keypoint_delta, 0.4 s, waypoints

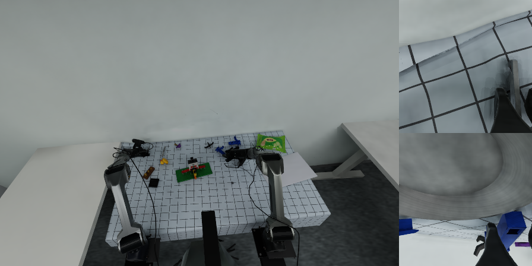R 158 957 640, -57 69 45, -63 -1 -78, 32. L -426 959 675, 19 76 61, 96 -1 -29, 22. Camera 984, -2 75 66, 100 3 0

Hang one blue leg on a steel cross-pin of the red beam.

R494504504496502492511503510 L503504506487500503512499496
